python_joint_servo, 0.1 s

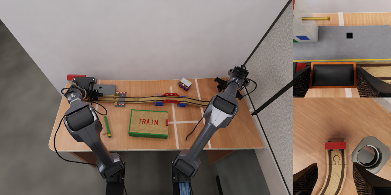R joints -36 127 -106 -2 64 15, 390 -441 63, 11 -13 -99, -76 -65 0, 51. L joints 31 107 -65 -29 32 55, 396 315 62, 49 -3 -87, -6 -100 0, 62. Camera -130 13 921, 50 -1 -86, -2 -100 0
right.servo_j([-0.628, 2.219, -1.852, -0.028, 1.123, 0.266])
right.gripper.move(0.051)
left.servo_j([0.545, 1.862, -1.133, -0.511, 0.557, 0.967])
left.gripper.move(0.062)

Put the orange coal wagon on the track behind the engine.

left.servo_j([0.543, 1.879, -1.117, -0.530, 0.525, 0.992])
left.gripper.move(0.049)
